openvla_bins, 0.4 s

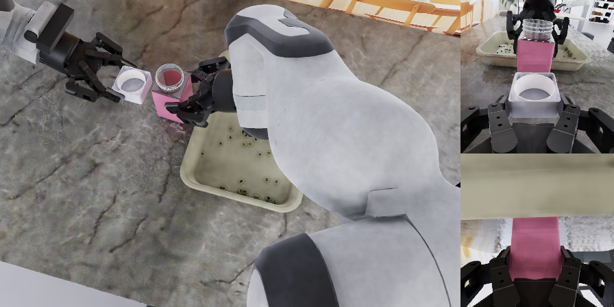R -95 -114 897, -80 -6 60, -33 87 -36, 56. L -206 -137 932, 88 44 21, -32 85 -43, 56. Camera 871, 0 -37 -93

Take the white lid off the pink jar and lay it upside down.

128 130 132 128 128 128 47 129 134 140 139 130 130 49
